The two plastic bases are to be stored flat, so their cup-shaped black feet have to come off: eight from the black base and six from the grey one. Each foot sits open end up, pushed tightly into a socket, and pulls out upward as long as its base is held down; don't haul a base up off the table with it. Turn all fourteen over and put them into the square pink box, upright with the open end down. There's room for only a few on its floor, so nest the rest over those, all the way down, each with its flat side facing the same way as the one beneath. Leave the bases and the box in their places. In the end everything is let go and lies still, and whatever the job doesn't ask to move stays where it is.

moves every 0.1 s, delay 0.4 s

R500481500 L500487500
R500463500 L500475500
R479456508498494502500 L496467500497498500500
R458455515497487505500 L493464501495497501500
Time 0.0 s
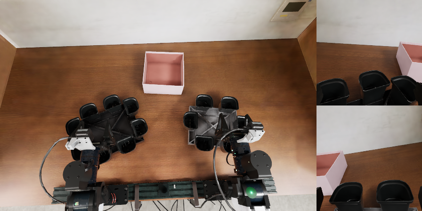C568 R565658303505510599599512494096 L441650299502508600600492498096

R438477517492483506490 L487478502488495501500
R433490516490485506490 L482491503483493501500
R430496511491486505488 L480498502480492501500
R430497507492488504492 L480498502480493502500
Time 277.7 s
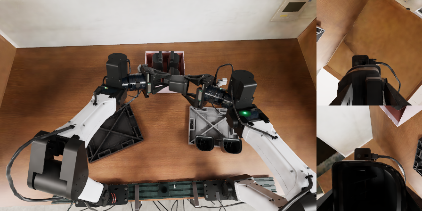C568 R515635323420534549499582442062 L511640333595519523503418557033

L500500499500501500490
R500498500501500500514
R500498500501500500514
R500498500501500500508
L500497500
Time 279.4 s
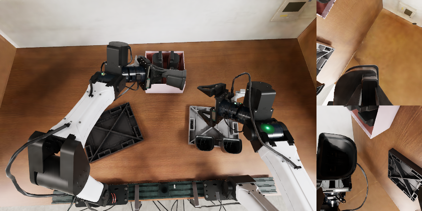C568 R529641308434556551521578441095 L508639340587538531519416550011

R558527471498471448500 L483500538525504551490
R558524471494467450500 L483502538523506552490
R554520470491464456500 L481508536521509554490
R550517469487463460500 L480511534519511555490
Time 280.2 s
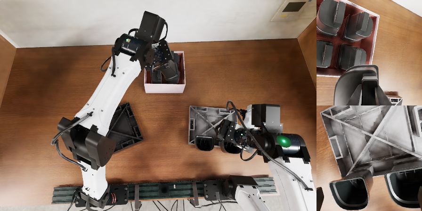C568 R560667279489596525593519469095 L506640355535580548588454512011

R508506496498497495500 L487514505505499512490
R506505496498499497500 L489505501503498508490
R505505496498500497500 L493494501504498505490
R505504496498501498500 L494491502504498503490
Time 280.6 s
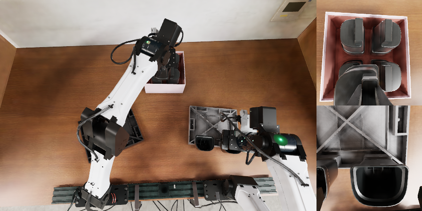C568 R568673274502598518599500489095 L503651361511584554599489497011

R504503497 L495492502504498503490
R503502498 L495492502504498502490
R501501499 L496492501504498502490
L497492499503499501490
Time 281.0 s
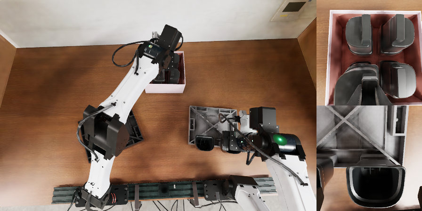C568 R569674273504598517600498492095 L501656362506584554600496496011

L499490499
L500489499
L500491500
L500496500
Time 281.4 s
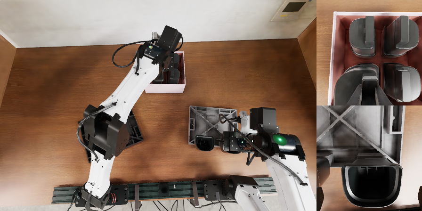C568 R570674273505599516600497491095 L500657362503583555600498497011

hold
L500503500
L500502500
hold
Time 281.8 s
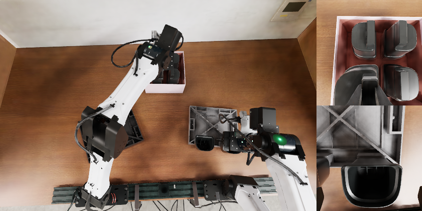C568 R570674273505599516600497491095 L500653362503582557600498498011

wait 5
R501507499 L497504501
R501514498 L494506502
R501524498 L495509500501501499490
R500528498 L498508497504502497490
R500524498 L499507498505501497490
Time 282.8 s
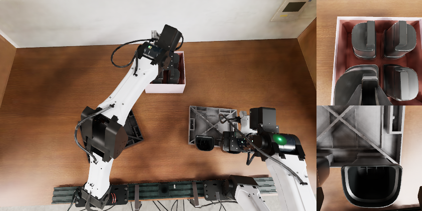C568 R570674273505599516600497491095 L500654362503582558600498498011

R500519498 L499506500504501497490
R500511499 L499503502503500498490
R500506499 L498502500
R500503499 L498498500
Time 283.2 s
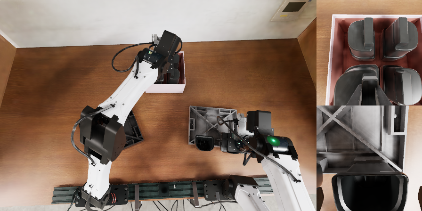C568 R570681273505598517599497490095 L500658362505580560600497496011

R500502499 L498495500
R500502499 L498494501
R500502499 L498494501
L498496501
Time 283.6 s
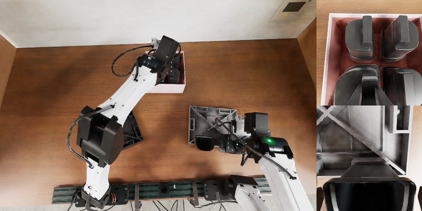C568 R570684273505599516599496490095 L501660362507578562600495495011

L498497501
hold
L498501500
L498501500
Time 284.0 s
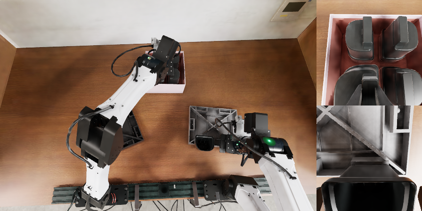C568 R571685272505599515599496490095 L501660362507578562600495495011

L498501500
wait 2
L500503500499500501490
L500506500
L500509501498500501490
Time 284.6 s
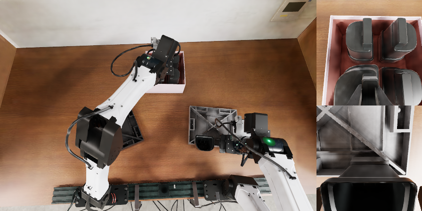C568 R571685272505599515600496491095 L500659363507578562600494495011

L500512501
L500514501497500502490
L500517501496500502490
L500520501496500502490
L500523501496500502490
L500526501495500503490
L500529501494500503490
L500530501494500503490
L500533501494500503490
L500533501494500504490
L500534501493500504490
L500535501493500504490
L500534501493500504490
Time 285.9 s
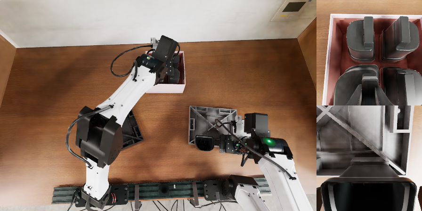C568 R571685272505599516600496491095 L500660363507578562600495495011

L500529500494500503490
L500527500495500503490
L500528500495500503490
L500530500494500503490
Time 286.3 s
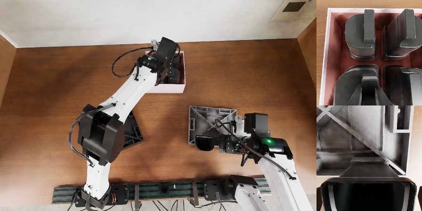C568 R571685272505599516600496491095 L500664363506580560600496495011

L501529500495500503490
L503528501496500503490
L503525500496500502490
L502525500496500502490
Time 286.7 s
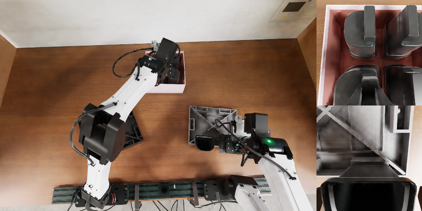C568 R571685272505599516600496491095 L500665363506580559600496495011

L502525500496500503490
L502525499496500503490
L502526499495500503490
L502522499496500502490
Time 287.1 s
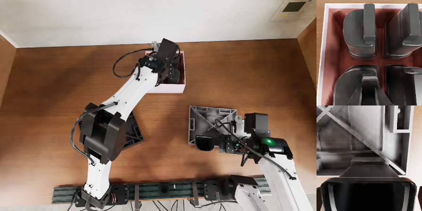C568 R571685272505599516600496491095 L500666363505581559600497495011

L502511500
L500500500
hold
hold
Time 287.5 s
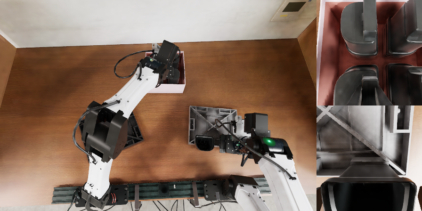C568 R571685272505599516600496491095 L500671363504582557600498496011

hold
L501500500500500500530
L501500500500500500530
L501500500500500500521
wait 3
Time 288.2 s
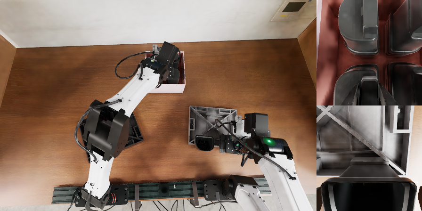C568 R571685272505599516600496491095 L500672363504583556600498496029

L501474503502500499500
L502447505504500498500
L510431499505501497500
L518429491506503496500
L525459466500506500494
L535480445496509502494
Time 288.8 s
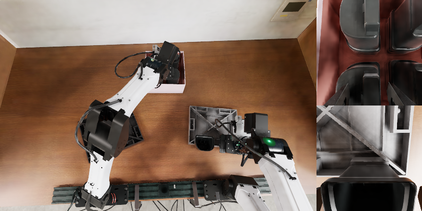C568 R571685272505599516600496491095 L500670362503584554600500496040

L541493436494513502490
L541499436492514501493
L541516443488516500491
L544531447484519499494
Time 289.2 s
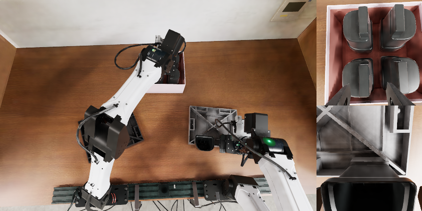C568 R571685272505599516600496491095 L504658357504585553600501491036

L552529452483522495491
L558527456483524492493
L560530456481526490492
L561526455481527488495
